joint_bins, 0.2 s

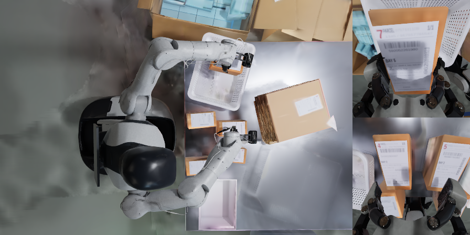R joints 33 -104 -51 -60 82 43 38, 512 43 214, 25 0 -97, 0 -100 0, 120. L joints -63 -45 84 -82 -40 -16 -52, 466 451 289, 19 -6 -98, -25 -97 1, 90. Camera 185 220 2000, 0 -3 -100, 100 -1 0

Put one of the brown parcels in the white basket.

121 119 127 141 125 128 132 255 142 130 127 147 132 112 130 105
